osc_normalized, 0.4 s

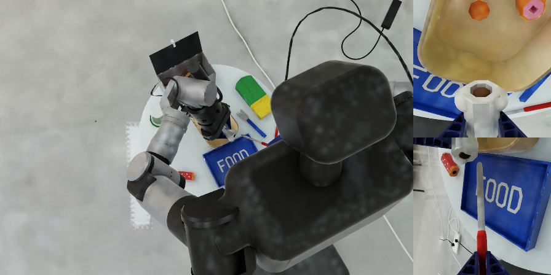R 178 -87 128, 9 78 -62, 15 -63 -76, 9. L 280 9 94, -27 -25 -93, 58 -81 5, 28. Camera -32 246 1377, 25 -13 -96, -47 -89 0

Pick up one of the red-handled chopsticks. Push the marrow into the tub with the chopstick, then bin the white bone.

[0.030, 0.022, -0.009, 0.000, 0.000, 0.000, 1.00, 0.040, -0.033, -0.048, -0.016, 0.001, -0.004, 1.00]
